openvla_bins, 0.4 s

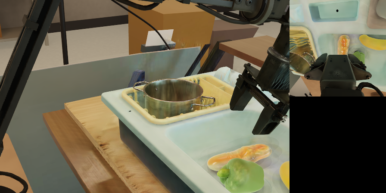R 148 26 571, -30 82 48, 39 57 -73, 51. Camera 329, 0 -92 -40

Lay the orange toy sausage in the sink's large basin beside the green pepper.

129 115 123 127 127 129 239
